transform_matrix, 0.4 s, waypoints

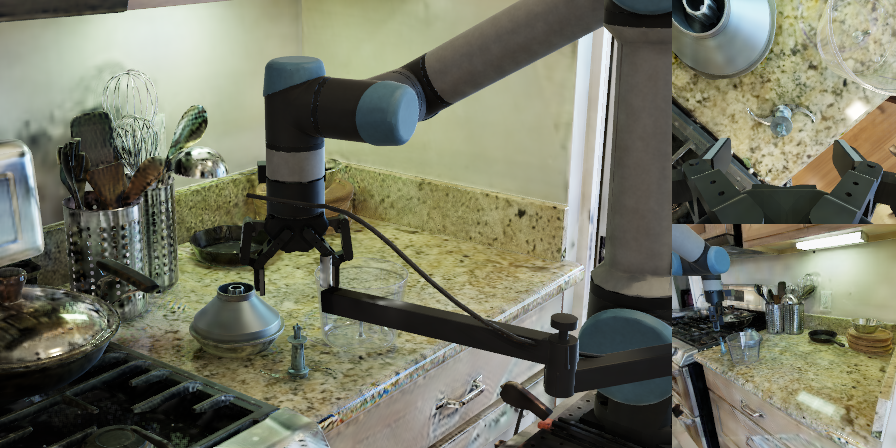R 408 230 129, 0 -1 -100, -66 -75 0, 85. Camera -476 1146 620, 63 -71 -30, -75 -66 0
matrix: 0.749 -0.663 0.002 0.408 -0.663 -0.749 -0.005 0.230 0.005 0.003 -1.000 0.129; gripper: 0.085

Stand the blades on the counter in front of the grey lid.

done
